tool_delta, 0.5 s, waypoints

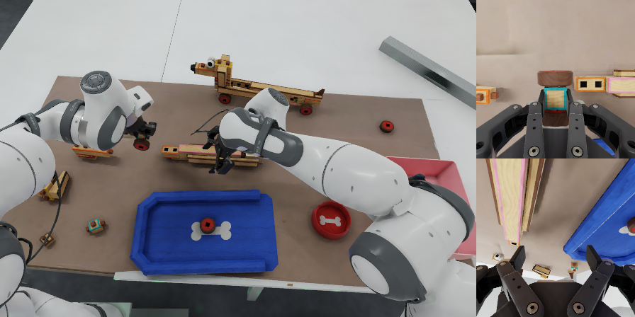R -83 859 502, -57 81 -8, 27 10 -96, 87. L -304 835 583, 2 97 25, 100 -1 -6, 31. Camera 975, 2 86 51, 100 -2 0

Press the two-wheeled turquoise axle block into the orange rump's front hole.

R511432504513486530501 L502500503500500500469
